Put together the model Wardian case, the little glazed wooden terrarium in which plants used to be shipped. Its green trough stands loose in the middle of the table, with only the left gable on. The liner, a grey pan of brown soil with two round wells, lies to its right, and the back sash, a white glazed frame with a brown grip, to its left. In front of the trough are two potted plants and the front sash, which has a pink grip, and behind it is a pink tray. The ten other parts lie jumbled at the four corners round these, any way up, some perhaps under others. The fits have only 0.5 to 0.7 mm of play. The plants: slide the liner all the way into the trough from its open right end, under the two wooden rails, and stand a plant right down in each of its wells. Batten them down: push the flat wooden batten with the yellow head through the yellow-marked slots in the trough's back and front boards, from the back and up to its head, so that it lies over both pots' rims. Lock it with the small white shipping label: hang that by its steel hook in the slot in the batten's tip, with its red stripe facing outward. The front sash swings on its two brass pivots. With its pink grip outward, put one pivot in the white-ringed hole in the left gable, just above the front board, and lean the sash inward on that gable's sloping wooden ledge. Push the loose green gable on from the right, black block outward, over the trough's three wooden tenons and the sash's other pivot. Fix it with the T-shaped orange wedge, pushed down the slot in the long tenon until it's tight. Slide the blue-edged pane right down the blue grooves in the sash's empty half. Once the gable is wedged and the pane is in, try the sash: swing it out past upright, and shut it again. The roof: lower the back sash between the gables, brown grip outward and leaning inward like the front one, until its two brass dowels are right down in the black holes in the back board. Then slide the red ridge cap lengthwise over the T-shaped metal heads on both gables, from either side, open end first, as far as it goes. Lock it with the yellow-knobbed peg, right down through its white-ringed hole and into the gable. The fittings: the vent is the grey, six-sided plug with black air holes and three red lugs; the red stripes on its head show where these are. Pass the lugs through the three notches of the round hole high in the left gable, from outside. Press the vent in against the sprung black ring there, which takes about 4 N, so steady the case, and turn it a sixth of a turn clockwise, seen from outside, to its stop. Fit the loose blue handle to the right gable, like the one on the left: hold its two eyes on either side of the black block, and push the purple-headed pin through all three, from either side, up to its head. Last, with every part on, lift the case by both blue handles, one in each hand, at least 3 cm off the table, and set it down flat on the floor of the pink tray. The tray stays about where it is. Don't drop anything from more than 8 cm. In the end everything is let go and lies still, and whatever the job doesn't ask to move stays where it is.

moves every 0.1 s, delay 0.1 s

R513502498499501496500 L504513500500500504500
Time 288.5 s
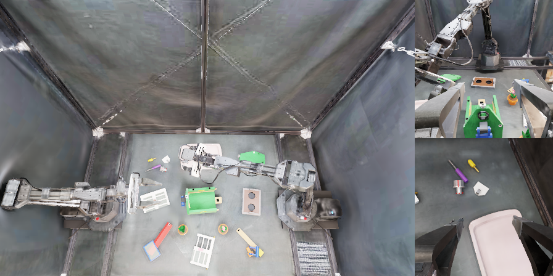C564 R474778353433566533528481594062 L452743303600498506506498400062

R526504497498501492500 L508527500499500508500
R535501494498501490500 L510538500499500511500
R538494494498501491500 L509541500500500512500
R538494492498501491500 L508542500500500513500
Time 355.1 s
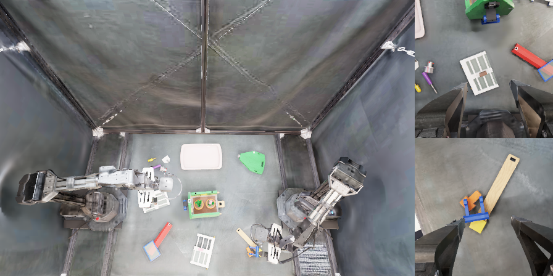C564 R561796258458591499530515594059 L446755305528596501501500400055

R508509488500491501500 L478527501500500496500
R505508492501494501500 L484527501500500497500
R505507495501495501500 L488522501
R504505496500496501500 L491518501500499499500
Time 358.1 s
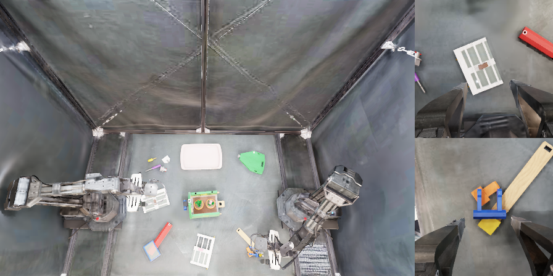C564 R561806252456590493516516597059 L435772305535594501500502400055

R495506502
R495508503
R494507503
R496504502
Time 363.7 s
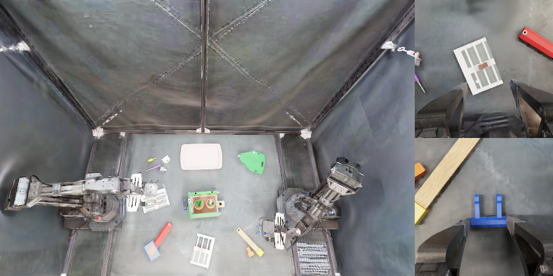C564 R570812275453588509517499599044 L435772305535594501500502400055

R500500500501500500513
R499499499500500500511
hold
hold
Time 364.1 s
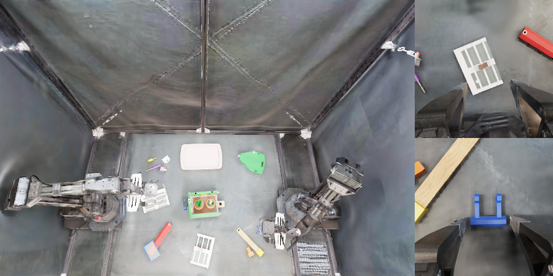C564 R571812275454588509517499599056 L435772305535594501500502400055

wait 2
R503491498
R508482498
R509477495499501502500
R508476492499502502500
R507477490499503501500
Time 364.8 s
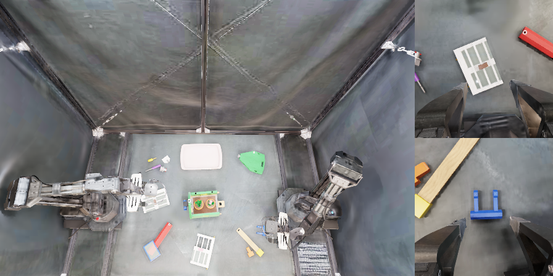C564 R573807274453588510518499598056 L435772305535594501500502400055

R505478489499505500500
R505480487499507498500
R506481484498508496500
R504483481497511495495
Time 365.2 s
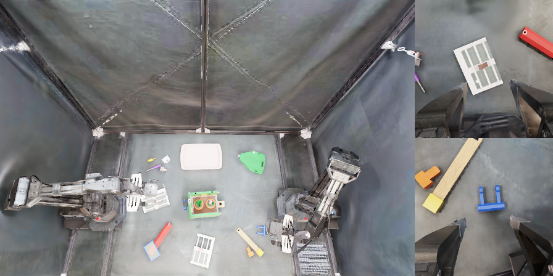C564 R575799271455588512526500597056 L435772305535594501500502400055

R503486479497513494495
R500490476497515493493
R497493475496517492500
R491498473496520492494
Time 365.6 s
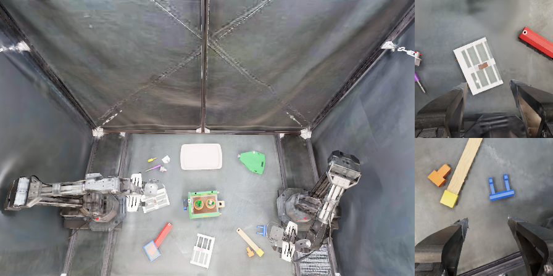C564 R576795264464592515540500592049 L435772305535594501500502400055

R487503471495522492500
R483508474496519493500
R483509480496516495500
R485508484496513496500
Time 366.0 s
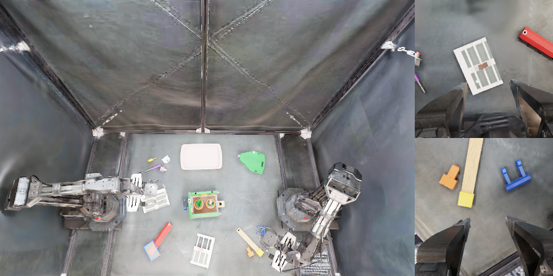C564 R572796255477596519560499580044 L435772305535594501500502400055

R488507487497510497500
R492504491498506498500
R493504493498505499500
R493504495498505500500
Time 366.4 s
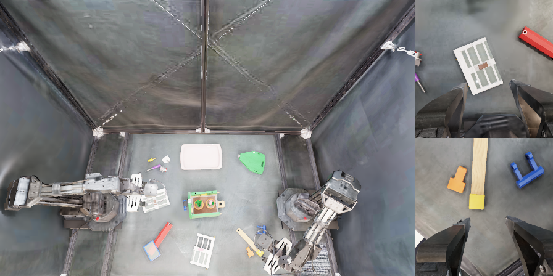C564 R569799252484597518568498573044 L435772305535594501500502400055

R492505496498505500500
R493505496498504500500
R493505496498504500500
R493505495498504500500
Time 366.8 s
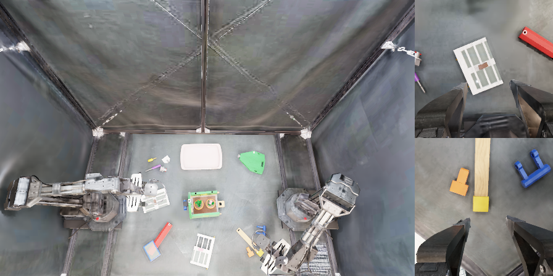C564 R567801251485597518571498570044 L435772305535594501500502400055

R494503496499503500500
R495500497
R497499498
R498499498
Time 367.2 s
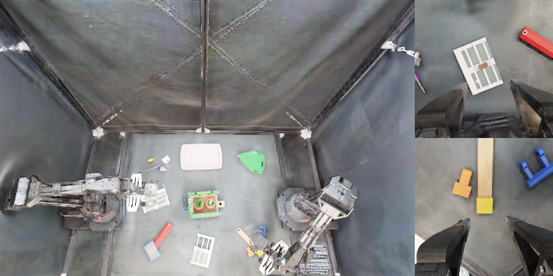C564 R566802250486597518572498569044 L435772305535594501500502400055

R498499498
R498499498
R498499499
hold
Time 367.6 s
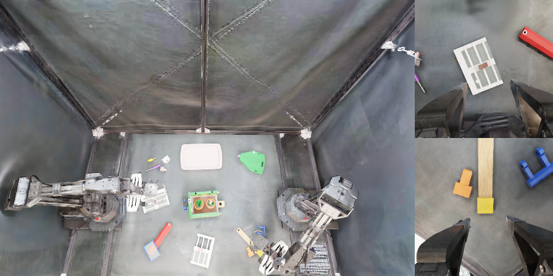C564 R566802250486597518573498569044 L435772305535594501500502400055

hold
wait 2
R499506500
R498512501
R498516504
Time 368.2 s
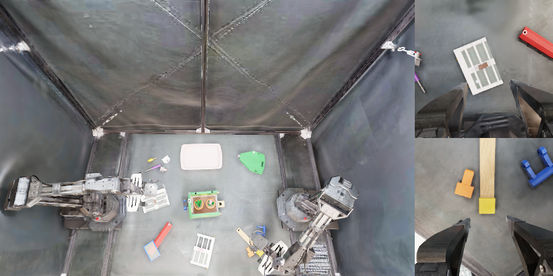C564 R565803249485598517573499568044 L435772305535594501500502400055

R498517506
R499515507
R500513507
R502509507
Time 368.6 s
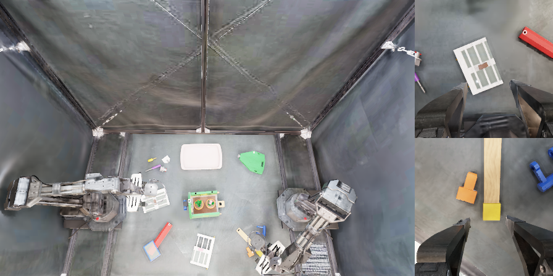C564 R563807249485598516573500568044 L435772305535594501500502400055

R502508506
R502509506
R502511506
R501511506
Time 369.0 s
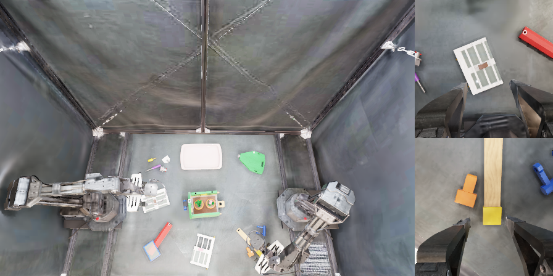C564 R563810250485598516573500568044 L435772305535594501500502400055

R502508506
R503505506
R503503505
R503502505
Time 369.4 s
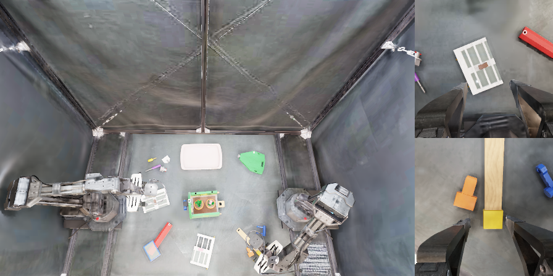C564 R563812250485597517573500568044 L435772305535594501500502400055

R503502505
R503502505
R502502504
R501501503
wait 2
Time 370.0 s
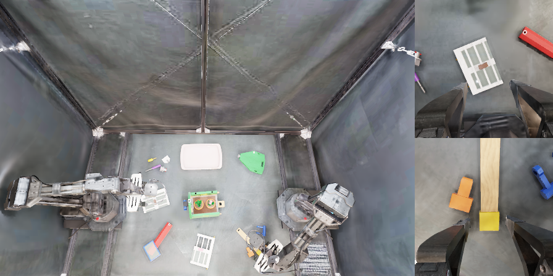C564 R563812251486597517573499568044 L435772305535594501500502400055

hold
R500500500500501500460
R500500500500500500460
R500500500500500500470
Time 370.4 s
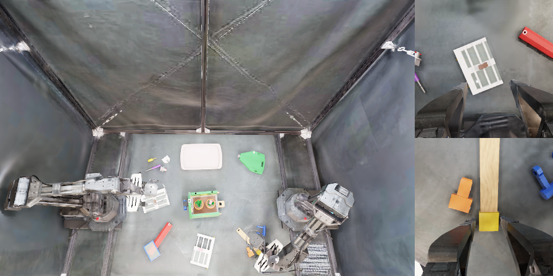C564 R563812251486597517573499568027 L435772305535594501500502400055

R500500500500500500476
R500500500500500500476
R500500500500500500476
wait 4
L507490501500496503500
L514480502499492505500
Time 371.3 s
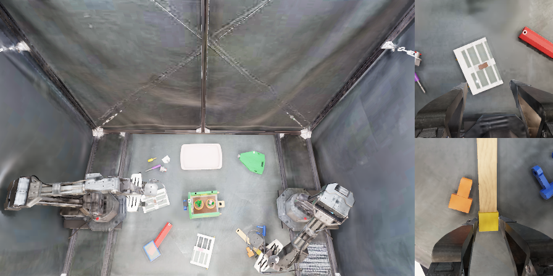C564 R563812251486597517573499568025 L435772305535594502501501400055

L522473502500487507500
L527470502501485508500
L521477501501489506500
L524478501502488505500
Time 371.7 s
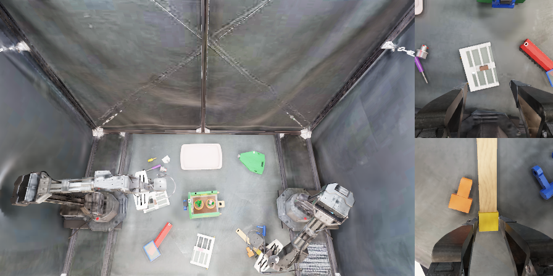C564 R563812251486597517573499568025 L442764306526597506517501401055

L528478501503484506500
L533479499505482506500
L534482498506482505500
L535487497507481504500
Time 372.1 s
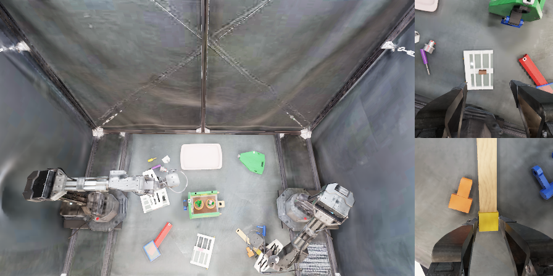C564 R563812251486597517573499568025 L452758306515598513537507407055

L535489495507481503500
L535493493508481502500
L535495492509481501500
L534498490510481500500
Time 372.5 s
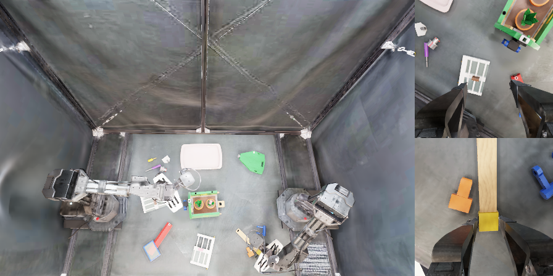C564 R563812251486597517573499568025 L465757305505597523559516421055

L533501489510481499500
R500491500 L532504487511482497500
R499481499 L532506486511482496500
R494467498498502501490 L530508484511483495500
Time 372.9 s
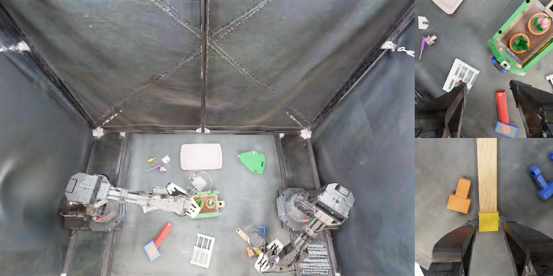C564 R564811252486597519573497568025 L477760300498594535576524440055

R490459496497503501490 L528509483511483494500
R490467496497502502490 L519503487508489495500
R488467497496503502490 L514501490507492495505
R486463498496503501490 L513501491507491495505
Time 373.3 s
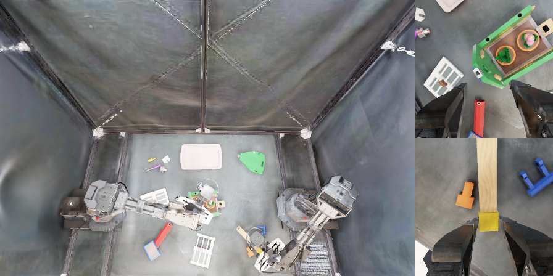C564 R562801252486597518575498566025 L486767295494590544586527457056

R482457500495504501490 L514503489508490495500
R487468499496503501490 L509499491505494496500
R486468500495503502490 L508499490505495495500
R484464502495503502490 L509501491506493494500
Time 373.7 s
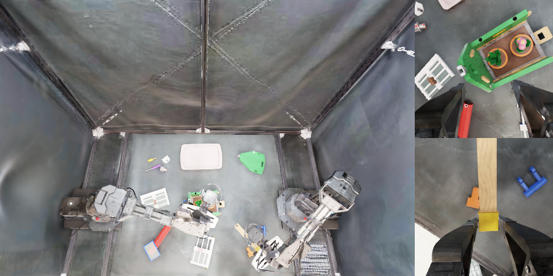C564 R558790253487598515577500563025 L491771292491586550591527468059

R481458504494503502490 L511504489507492493500
R480457507494503502490 L512507486508491492500
R479456507494502503490 L513509484509490492500
R483465505495501503490 L510505487508492493500
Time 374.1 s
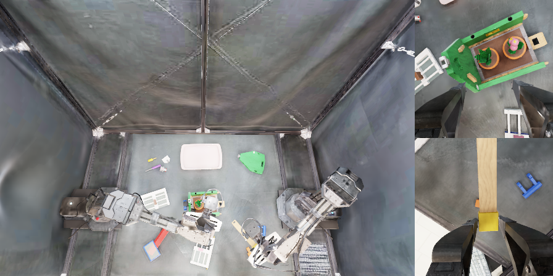C564 R552779256487599511579504561025 L495777288490583555595524480059

R483465506495501503490 L510507486508492492500
R482463508495500503490 L511511485509491490500
R483464509495500503490 L510510486508492490500
R482463511495498504490 L508511485508492490500
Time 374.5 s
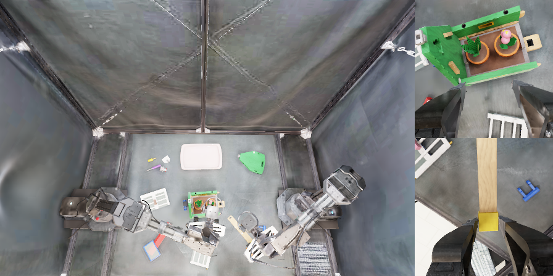C564 R546767260486599507580507560025 L499786283490578562598518494059

R481462512496497504490 L508513487508492490500
R479459514495497505490 L508516487509492490500
R485470509496498504490 L505506490506495492500
R485470510497497505490 L503501498504497493500
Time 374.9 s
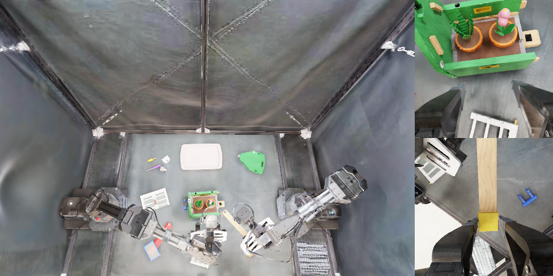C564 R541757265483598503578511562025 L501796279490573568599510505059

R482467512498494505490 L503502506504497493500
R480464516498494506490 L502505510504496494500
R477465519498493506490 L499502513503498496500
R476466519499491507490 L499497516502499497500
